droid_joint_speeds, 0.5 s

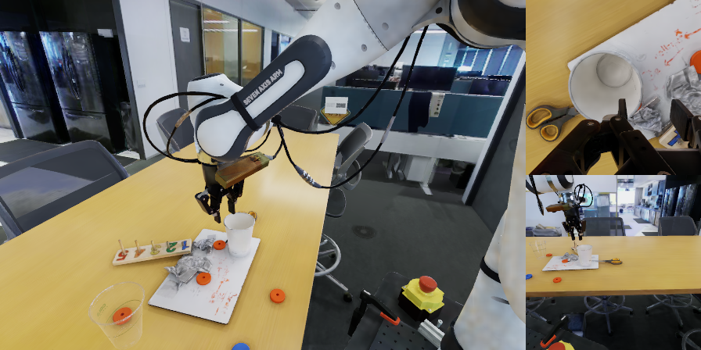R joints 1 11 9 -119 -10 129 18, 564 83 160, -1 -10 -99, 2 99 -10, 45. Camera 115 451 547, 59 -68 -42, -74 -67 3

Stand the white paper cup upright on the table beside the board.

[-0.02, 0.08, -0.02, -0.11, -0.04, 0.19, 0.02, 0.48]
